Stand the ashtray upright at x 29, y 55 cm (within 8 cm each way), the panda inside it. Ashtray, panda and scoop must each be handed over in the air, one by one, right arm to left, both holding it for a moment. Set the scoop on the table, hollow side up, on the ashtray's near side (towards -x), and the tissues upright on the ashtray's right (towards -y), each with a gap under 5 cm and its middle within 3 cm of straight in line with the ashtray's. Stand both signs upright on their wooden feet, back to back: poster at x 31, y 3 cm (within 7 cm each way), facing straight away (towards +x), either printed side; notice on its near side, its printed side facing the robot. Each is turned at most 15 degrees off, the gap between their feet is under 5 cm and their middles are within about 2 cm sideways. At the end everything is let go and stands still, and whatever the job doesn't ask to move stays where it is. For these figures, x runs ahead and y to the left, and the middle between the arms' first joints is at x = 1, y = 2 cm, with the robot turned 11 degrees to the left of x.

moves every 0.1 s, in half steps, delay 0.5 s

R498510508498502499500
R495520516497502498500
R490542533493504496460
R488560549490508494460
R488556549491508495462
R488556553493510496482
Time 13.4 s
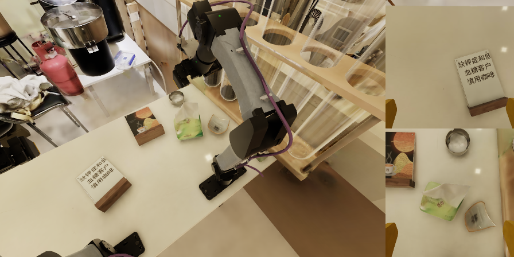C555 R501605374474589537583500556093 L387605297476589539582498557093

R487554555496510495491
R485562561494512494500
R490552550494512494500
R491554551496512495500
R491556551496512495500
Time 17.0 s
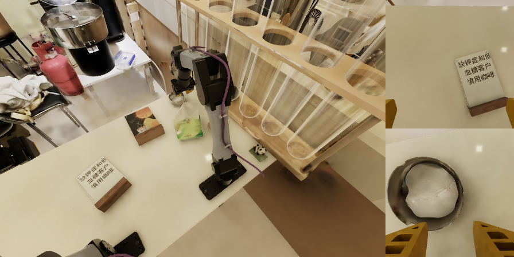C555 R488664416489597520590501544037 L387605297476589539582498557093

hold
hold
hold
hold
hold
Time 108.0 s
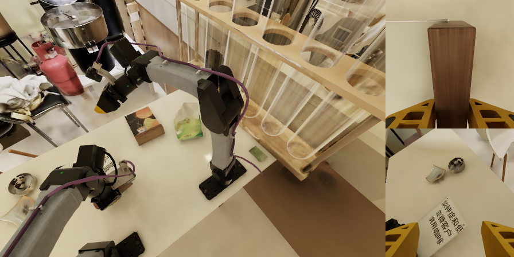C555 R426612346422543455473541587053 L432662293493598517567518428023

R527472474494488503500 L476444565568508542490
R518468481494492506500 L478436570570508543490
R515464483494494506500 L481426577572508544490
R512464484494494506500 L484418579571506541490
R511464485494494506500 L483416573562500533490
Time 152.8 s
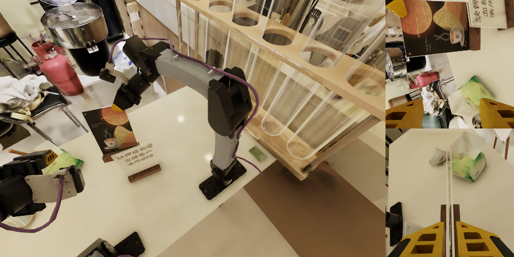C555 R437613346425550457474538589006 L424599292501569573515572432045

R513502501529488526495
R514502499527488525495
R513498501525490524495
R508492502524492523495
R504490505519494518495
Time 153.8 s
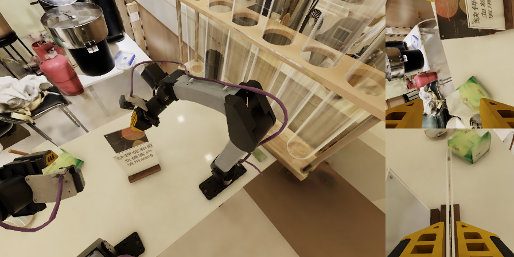C555 R448629339425554462463514592006 L424599292501569573516572432045

R502494508511494513495
R501494510510496510495
R500494512508498509495
R500492512507498508495
R500492512505498507495
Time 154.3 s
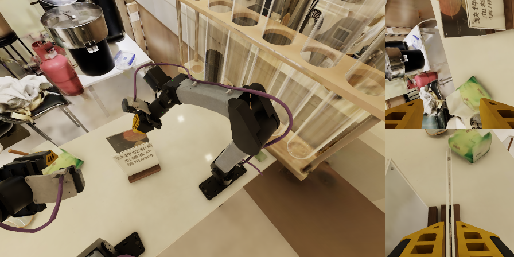C555 R449630338424553463460507591006 L424599292501569573516572432045

R499492513505498507495
R499492513505498507495
R498492511505498507495
R497492505501498505495
R496492500
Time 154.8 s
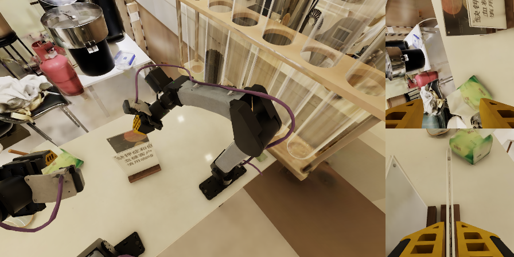C555 R449631337423552463459505591006 L424599292500568573516572432045

R496492500
R496492500
R496492500
R496492500
R496492500
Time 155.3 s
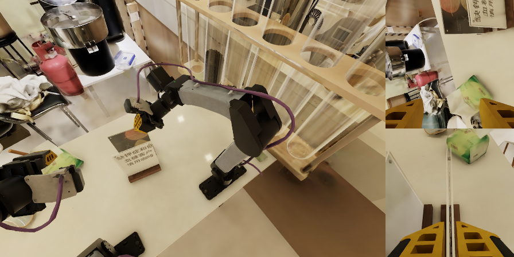C555 R450631339423552464459502591006 L424599292500568573516572432045

R496494500
R496494500
R497494501
R497496501
R498496499
hold
R500496500
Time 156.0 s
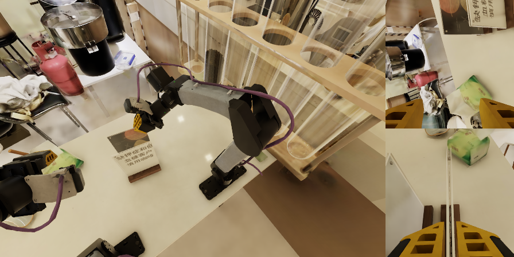C555 R450630339422551464458502591006 L424599292500569573516572432045

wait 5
R500500500
R500504500
R500510500
R500516500
R500518500
R501522498
R504522498
R505524496
R506526494
R506526494
R507526495496500495495
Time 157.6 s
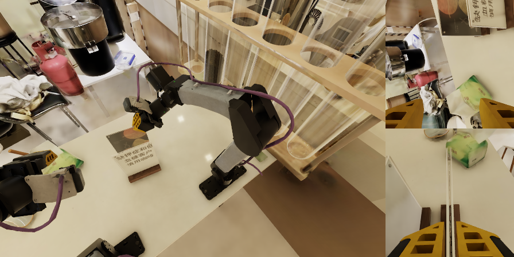C555 R449630340421550464458499591006 L424599292500569573516572432045

R507522495496500495495
R504514498498500496540
R504514498498500496540
R505516499499502495526
R505516499500502493500
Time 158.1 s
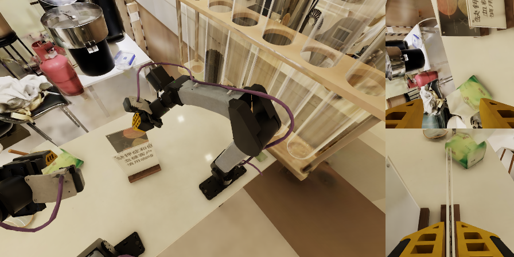C555 R449631340421550464458499591006 L424599292500569573516572432045

R504514500500502493500
R502508504501504494500
R504508505501504494500
R502508504500504496500
R503506502
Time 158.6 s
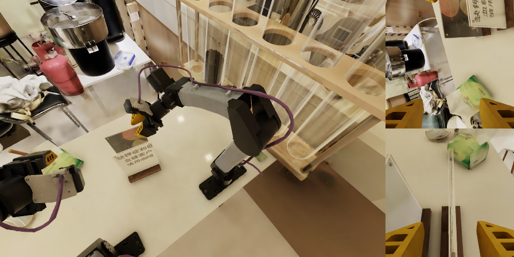C555 R449631339421549463457500590044 L424599292500569573516572432045

R503504499
R504502500
R504500500
R514494504
R524486507
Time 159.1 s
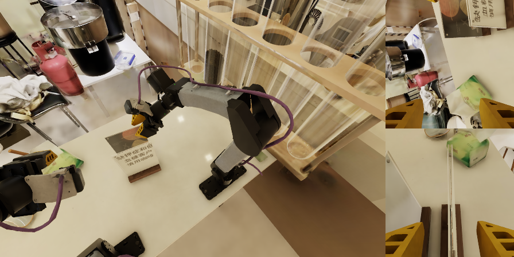C555 R449632339421550464458500591044 L424599292500569573516572432045

R544468516
R555446520
R556420519505492507500
R554408511506488510500
R544422496502486508500
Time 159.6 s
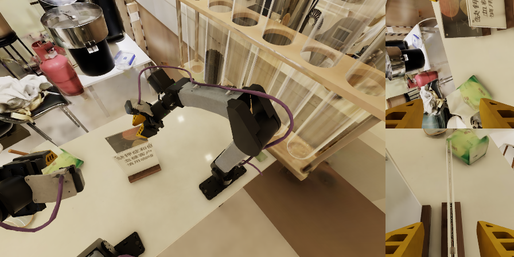C555 R451633340422552465460503592044 L424599292500569573516572432045

R533440487498486508500
R518464481494488506500
R508474482496490507500
R504476486498492508500
R499474490499494509500
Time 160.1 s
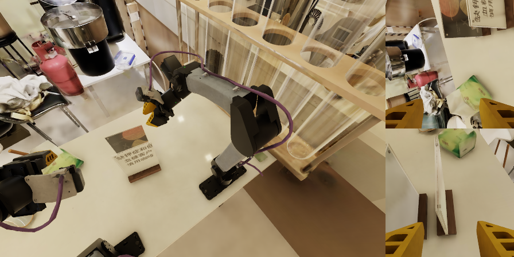C555 R461623348421553469463499593044 L424599292500569573516572432045

R497474494499494509500
R496474495501494510500
R498478496501496510500
R499488497499498506500
R499494497
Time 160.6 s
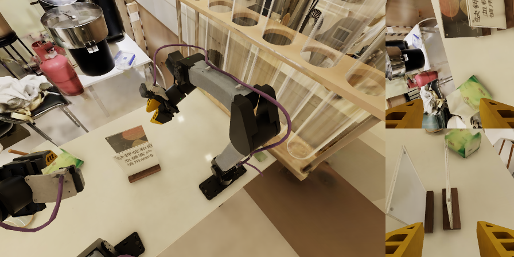C555 R463622346423554466461503592044 L424599292500569573516572432045

hold
hold
hold
hold
hold
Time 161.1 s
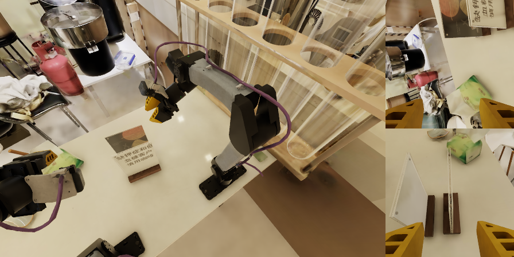C555 R463619346422551464458501591044 L424599292500569573516572432045

hold
hold
hold
hold
hold
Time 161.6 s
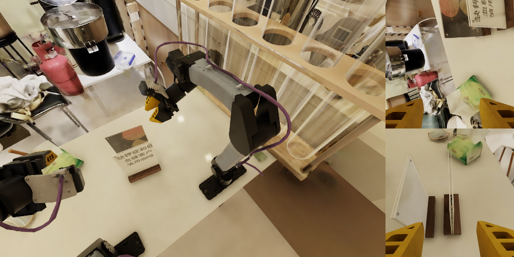C555 R463619345422550463458501591044 L424599292500569573516572432045

hold
hold
hold
hold
hold
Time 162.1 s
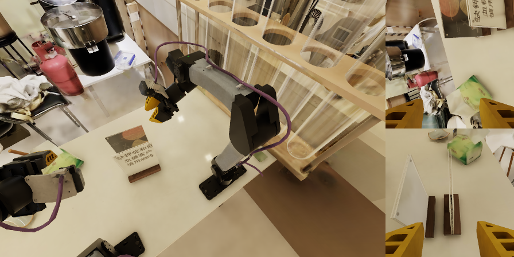C555 R463619345422550463458501591044 L424599292500569573516572432045

done
